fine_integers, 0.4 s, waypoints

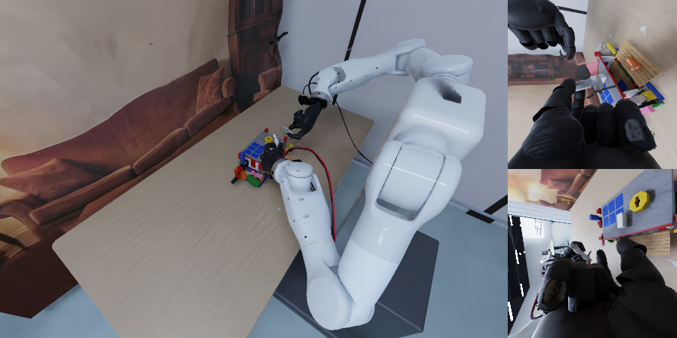R 395 -84 243, 52 24 -82, 37 -93 -4, 34, tips 5 -128 190, 5 -169 193, -6 -136 119, 4 -135 105, 26 -135 103. L 390 18 250, 30 -93 23, 78 10 -62, 11, tips 22 141 186, 22 164 183, -2 143 106, 14 142 90, 40 133 86. Camera 75 610 843, 39 -54 -75, -81 -59 0
39515,-8388,24342,-28155,-5169,-8647,3382,492,-12778,19049,458,-16927,19342,-572,-13590,11890,412,-13451,10498,2558,-13538,10294,38998,1806,25009,4338,14725,-16102,1128,2236,14146,18646,2189,16388,18279,-153,14256,10579,1412,14226,8990,3954,13323,8607

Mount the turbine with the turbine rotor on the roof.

42462,-11355,19981,-29230,-6339,-6337,3647,510,-12794,19039,468,-16907,19331,-572,-13591,11889,409,-13454,10495,2557,-13539,10294,39518,1143,24881,5874,15383,-14328,0,2222,14151,18649,2181,16413,18299,-153,14257,10579,1412,14227,8990,3942,13330,8593
